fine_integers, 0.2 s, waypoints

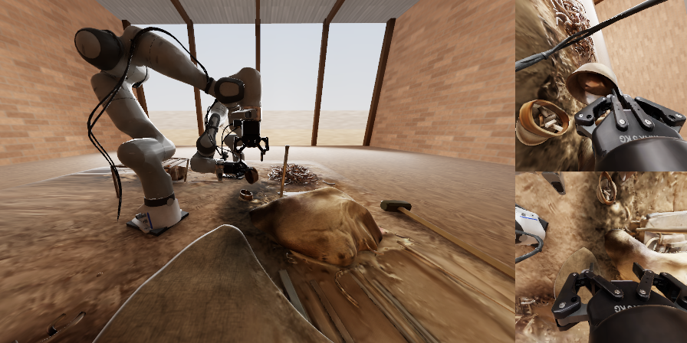R 388 -230 296, -1 -1 -100, 85 52 -1, 87. L 281 7 191, 79 60 -16, 32 -18 93, 9. Camera 628 -797 426, -33 90 -27, 94 35 0
38831,-23039,29558,-15360,-27373,116,8704,28122,731,19054,12686,17283,17535,920

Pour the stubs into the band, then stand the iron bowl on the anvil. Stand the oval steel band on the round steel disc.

38824,-23042,29556,-15357,-27373,120,8736,30970,2397,19506,13213,18492,15832,0
